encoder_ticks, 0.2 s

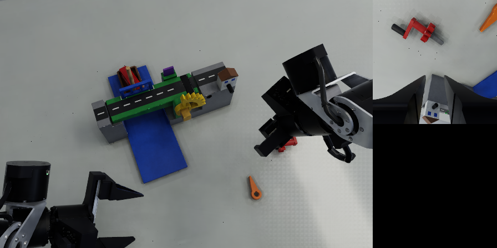R joints 14 83 50 -35 1 -17, 311 -220 108, 38 8 -92, -48 87 -12, 30. L joints -18 84 32 -16 50 100, 197 82 90, -2 -80 -60, 78 -39 49, 82. Camera 109 2 636, 41 -9 -91, -22 -98 0
2206,2988,2622,1655,2058,1853,30,1841,3000,2410,1861,2616,3185,82

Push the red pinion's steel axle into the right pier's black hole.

2168,2938,2550,1705,2029,1716,30,1841,3000,2410,1861,2616,3185,83
